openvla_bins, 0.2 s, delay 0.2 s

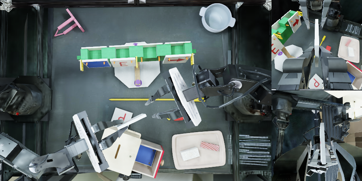R 46 51 535, -71 36 60, 42 91 -5, 31. L -36 94 524, 79 -33 52, 42 90 -6, 7. Camera 862, -1 -4 -100

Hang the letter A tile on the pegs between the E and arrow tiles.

126 130 127 128 128 128 130 128 128 128 128 128 128 0
